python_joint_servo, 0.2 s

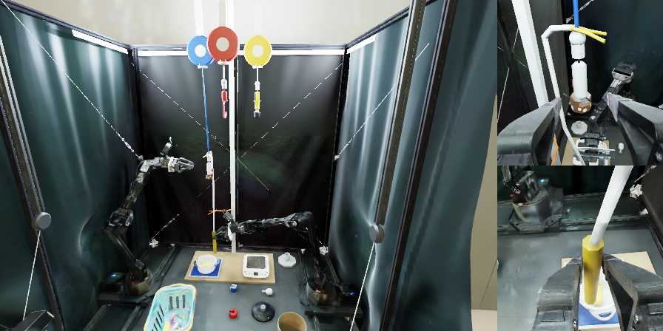R joints -30 16 8 -84 -30 77, 189 103 245, -4 95 -31, 100 2 -6, 18. L joints 73 -22 -25 -69 69 40, 194 208 668, 21 -98 -1, -98 -21 0, 49. Camera -999 -168 1026, 96 6 -28, 6 -100 1
right.servo_j([-0.532, 0.272, 0.138, -1.469, -0.531, 1.347])
right.gripper.move(0.018)
left.servo_j([1.274, -0.385, -0.430, -1.200, 1.210, 0.689])
left.gripper.move(0.049)

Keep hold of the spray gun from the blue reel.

right.gripper.move(0.000)
left.servo_j([1.281, -0.363, -0.444, -1.212, 1.215, 0.692])
left.gripper.move(0.048)
